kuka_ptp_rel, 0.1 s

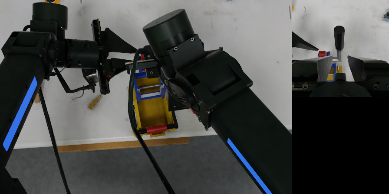R joints 30 122 105 -42 11 -161, 486 -17 215, 54 8 -84, 13 -99 -1, 31. L joints -4 138 108 -41 63 -120, 492 52 175, 8 -90 -42, -98 -15 14, 30. Camera 261 33 759, 24 -1 -97, -2 -100 0

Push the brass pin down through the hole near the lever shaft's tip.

R: PTP_REL {A1 -1.11, A2 -2.05, A3 -3.00, A4 0.81, A5 -0.52, A6 6.08}
R: GRIP(32.1)
L: PTP_REL {A1 0.38, A2 -1.17, A3 -1.10, A4 -0.32, A5 -1.83, A6 6.84}
L: GRIP(29.8)
